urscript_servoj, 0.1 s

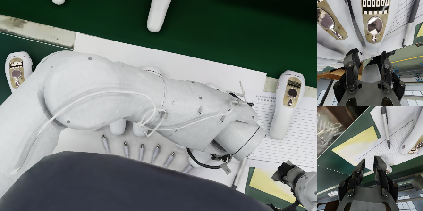R joints 61 -25 -99 -134 -107 -35 10, 229 -318 100, 12 6 -99, 53 84 12, 24. L joints -6 -111 36 -70 -55 44 -42, 256 -116 73, -10 6 -99, -48 -88 0, 59. Camera 190 -10 974, 16 4 -99, 24 -97 0
servoj([1.0587, -0.4403, -1.7362, -2.3323, -1.8737, -0.6195, 0.1724]) # right
rq_move(205) # right
servoj([-0.1093, -1.9404, 0.6229, -1.2261, -0.9675, 0.7754, -0.7366]) # left
rq_move(130) # left

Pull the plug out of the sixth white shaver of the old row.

rq_move(204) # right
servoj([-0.1048, -1.9490, 0.6236, -1.2231, -0.9675, 0.7779, -0.7350]) # left
rq_move(131) # left
